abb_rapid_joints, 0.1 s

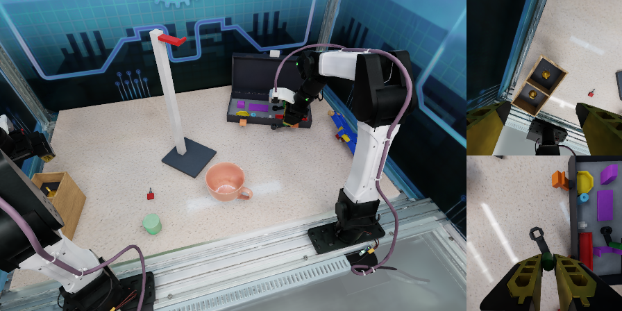R joints -4 107 82 -54 -19 -68, 391 -282 100, 20 31 -93, 91 -41 6, 16. L joints 28 83 86 -78 2 5, 261 435 228, 23 10 -97, 37 -93 0, 93. Camera -225 73 694, 64 -17 -75, -26 -96 0
T_ROB_R: MoveAbsJ [-4.0,106.9,81.8,-54.1,-18.7,-68.3], vmax, fine, tool0;
T_ROB_R: g_MoveTo 16.2;
T_ROB_L: MoveAbsJ [27.7,83.3,85.9,-78.1,1.8,5.0], vmax, fine, tool0;
T_ROB_L: g_MoveTo 93.0;

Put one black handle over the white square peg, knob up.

T_ROB_R: MoveAbsJ [-4.1,109.1,80.0,-55.8,-21.0,-77.1], vmax, fine, tool0;
T_ROB_R: g_MoveTo 0.0;
